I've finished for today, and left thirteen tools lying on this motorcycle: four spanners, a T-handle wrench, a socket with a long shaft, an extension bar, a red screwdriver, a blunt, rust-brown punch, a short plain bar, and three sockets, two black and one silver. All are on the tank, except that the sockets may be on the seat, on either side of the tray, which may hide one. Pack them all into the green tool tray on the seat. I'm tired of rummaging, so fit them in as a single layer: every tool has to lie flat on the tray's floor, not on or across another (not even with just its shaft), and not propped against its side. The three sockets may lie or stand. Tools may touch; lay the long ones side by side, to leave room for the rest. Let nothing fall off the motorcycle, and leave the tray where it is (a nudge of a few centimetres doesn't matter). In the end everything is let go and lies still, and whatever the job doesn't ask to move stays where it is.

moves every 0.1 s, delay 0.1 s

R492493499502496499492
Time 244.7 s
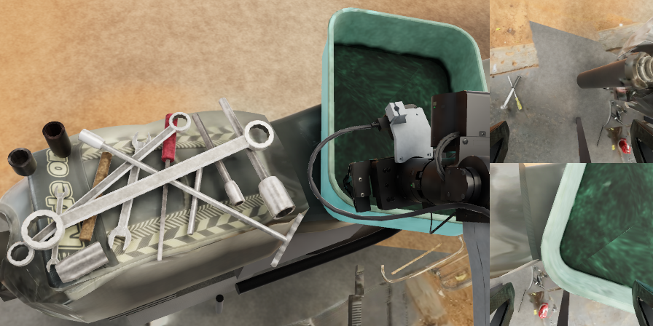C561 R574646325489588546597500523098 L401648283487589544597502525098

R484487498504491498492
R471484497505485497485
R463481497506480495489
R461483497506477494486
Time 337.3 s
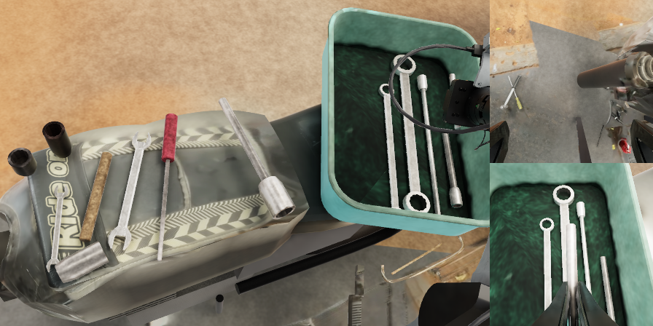C561 R616645364513574566599496485009 L401648283487589544597502524098

R508554511496497506492
R504558507496497506492
R501559507497497506492
R498560503496496506492
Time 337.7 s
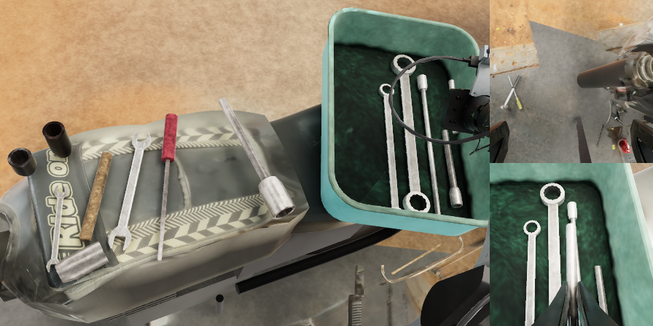C561 R621657367514573567599495485009 L401648283487589544597502524098

R495552501497496506492
R493544501498497505492
R492538500498497505492
R492533500498497505492
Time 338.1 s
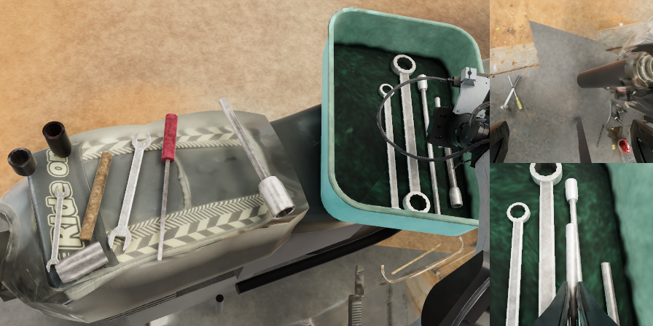C561 R622670368513574566599496485009 L401648283487589544597502524098

R492525500499497505492
R492523500499497505492
R492523500499497505492
R492523500499497505492
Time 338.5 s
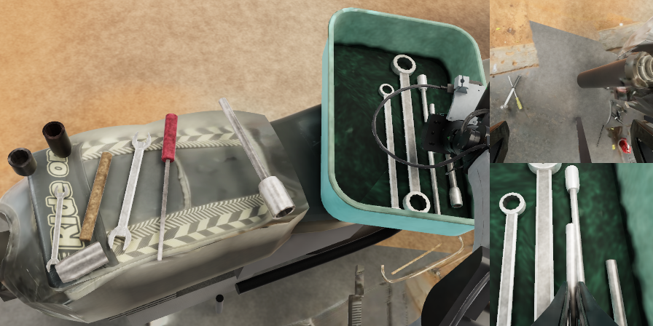C561 R622675368513574566599496485009 L401648283487589544597502524098

R492523499498497505492
R492523499498497505492
R492523500499497505492
R492521500499497505492
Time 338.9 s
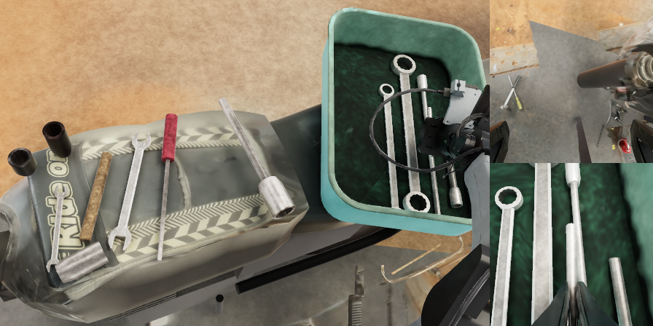C561 R622678368513574566599496485009 L401648283487589544597502524098

R492519499498497505492
R492517500498497505492
R492516500499497505492
R492516500499497505492
R492516500498497505492
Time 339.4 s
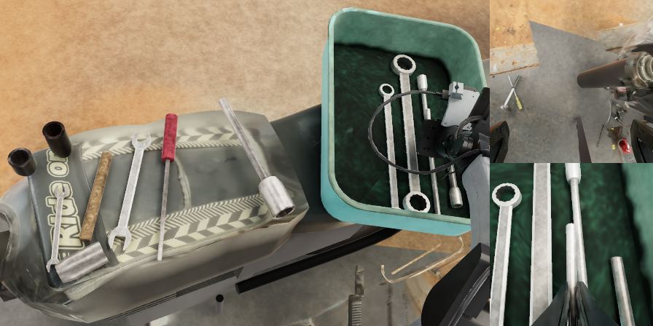C561 R622679368512574566599496486009 L401648283487589544597502524098

R493513500498497504492
R496510501499498503492
R497509500
R499506500
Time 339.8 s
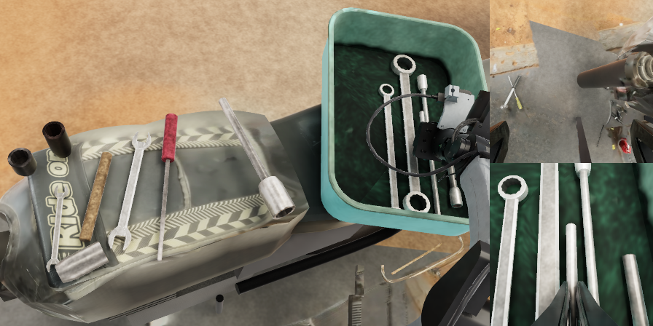C561 R620682368508575565599499488009 L401648283487589544597502524098

R501502500
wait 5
R502501500
R503503500
R503503499500500500514
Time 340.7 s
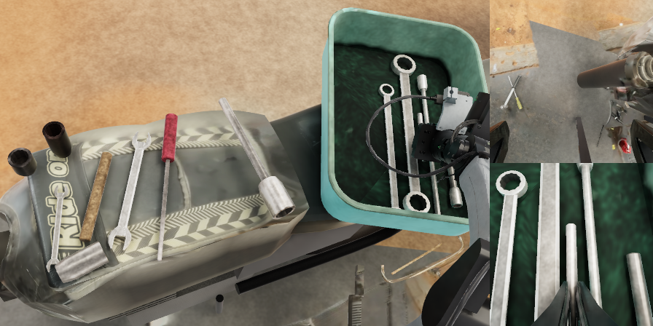C561 R620683368508575565599500488009 L401648283487589544597502524098

R501502499499500500509
R500501499499500500506
hold
hold
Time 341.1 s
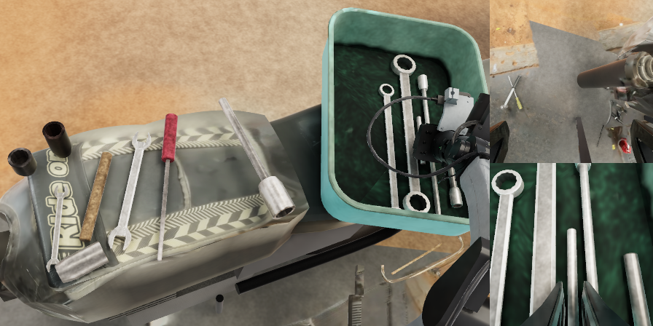C561 R621683368508575565599500488018 L401648283487589544597502524098

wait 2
R500489498
R499477497
R500454499
R501435501505500498500
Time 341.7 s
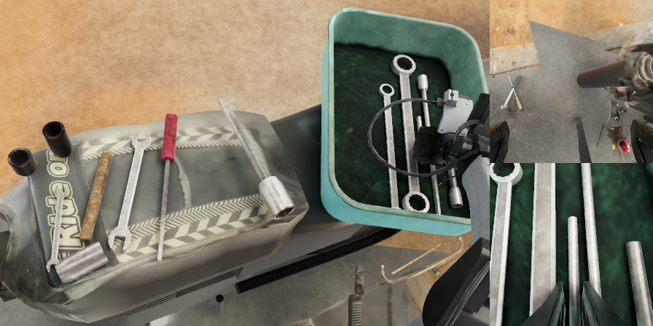C561 R620683365506579561599501488018 L401648283487589544597502524098

R501423501507500497500
R500419499508499497500
R491421496509499496510
R481425494509499497510
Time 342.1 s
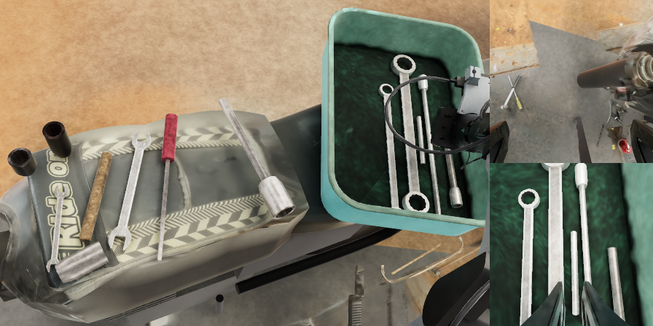C561 R620665364506579561599501488020 L401648283487589544597502524098

R470439491507499498513
R462445492508499497508
R460452492508499497500
R459460490508501498508
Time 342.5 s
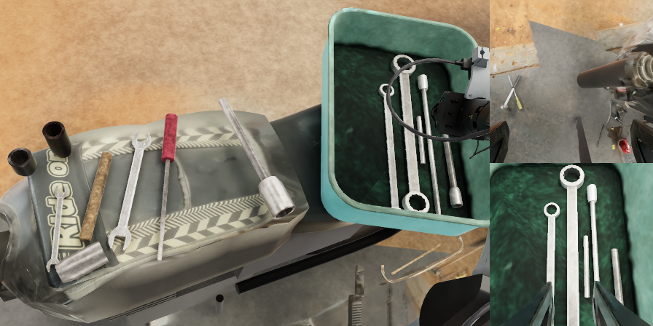C561 R612652362505578562600501491035 L401648283487589544597502524098

R459466489508502498508
R460471487507502499500
R459480486505503500500
R459487486504503500500
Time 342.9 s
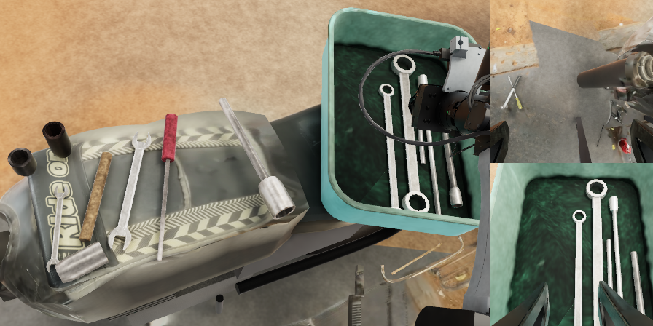C561 R598644359504575566600500494042 L401648283487589544597502524098

R460491486503503500500
R461490486504504500500
R462488487505504500500
R463488487505504500500
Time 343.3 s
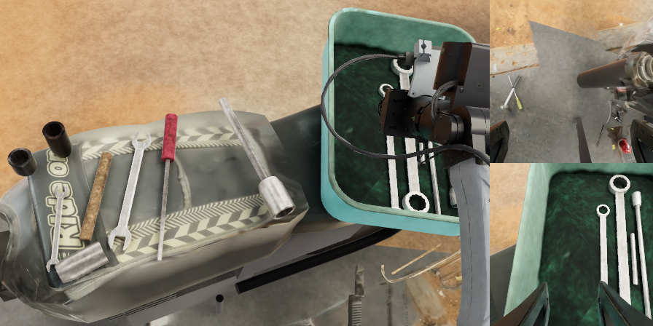C561 R584644356503575566600499497042 L401648283487589544597502524098

R464488488506505500500
R463489487506505501500
R465489488506505501500
R466488488506505501500
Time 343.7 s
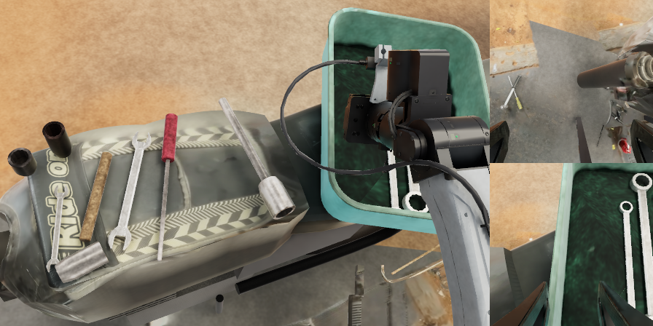C561 R570644353502574567600498499042 L401648283487589544597502524098

R465488488506505501500
R466488487506505501500
R466489487506505501500
R466490487505506501500
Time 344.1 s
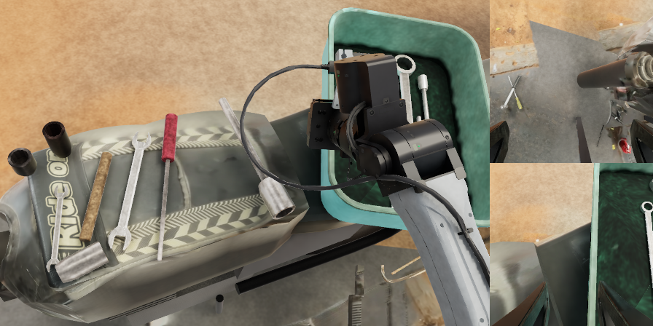C561 R556643350501572569600498500042 L401648283487589544597502524098

R468491489505506501500
R466490492505506502500
R465488493506505502500
R465486493506505502500
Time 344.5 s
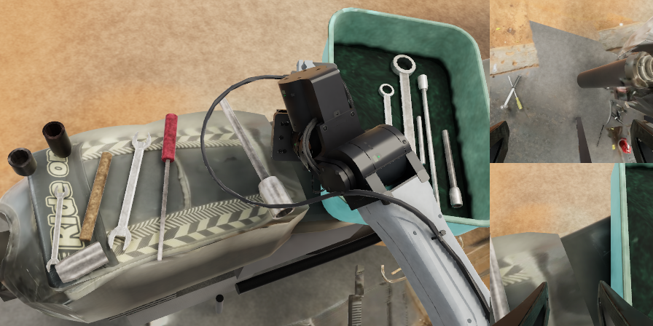C561 R543644345502572569600497501042 L401648283487589544597502524098

R465486493506505502500
R463486494507505503500
R464486494507505503500
R464487493506505503500
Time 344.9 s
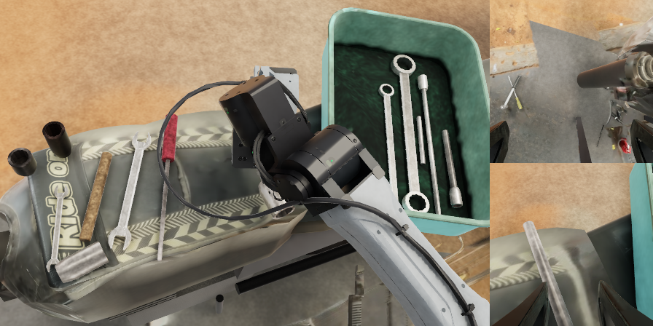C561 R529644342501571570600496502042 L401648283487589544597502524098

R464487494506505503500
R464488494506505503500
R464489493506505503500
R466489494507505504500
